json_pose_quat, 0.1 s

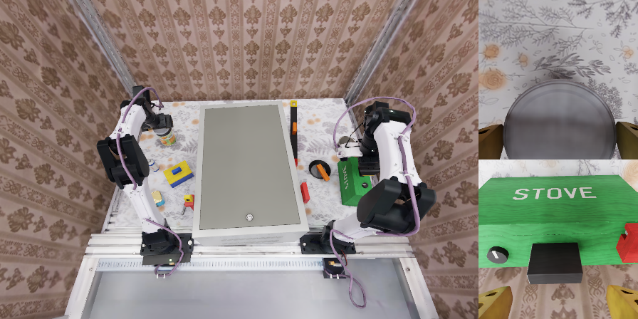R 253 -433 187, -3 -30 -95, 99 -13 1, 66. L 501 396 109, 40 5 -92, 15 -99 1, 76. Camera -108 3 845, 50 3 -87, 0 -100 -3
{"right": {"position": [0.253, -0.433, 0.187], "rotation": [0.105, 0.745, 0.649, -0.111], "gripper": 0.066}, "left": {"position": [0.501, 0.396, 0.109], "rotation": [0.012, -0.976, -0.072, -0.203], "gripper": 0.076}}

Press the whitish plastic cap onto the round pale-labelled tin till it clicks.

{"left": {"position": [0.497, 0.393, 0.104], "rotation": [0.012, -0.979, -0.067, -0.193], "gripper": 0.066}}
